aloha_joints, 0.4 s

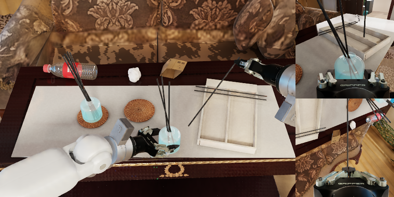R joints 35 27 -53 92 -40 27 -27, 701 -225 297, 82 41 -40, -13 81 57, 2. L joints -16 -52 64 -88 -79 17 3, 643 -51 36, 51 -70 -49, -81 -59 0, 68. Camera 8 -3 886, 69 2 -72, 1 -100 -2
[-0.281, -0.908, 1.119, -1.537, -1.383, 0.303, 0.047, 0.66, 0.604, 0.471, -0.926, 1.597, -0.704, 0.475, -0.463, 0.02]

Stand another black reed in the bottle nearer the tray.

[-0.279, -0.908, 1.121, -1.536, -1.382, 0.305, 0.046, 0.56, 0.652, 0.518, -0.925, 1.650, -0.843, 0.550, -0.420, 0.00]
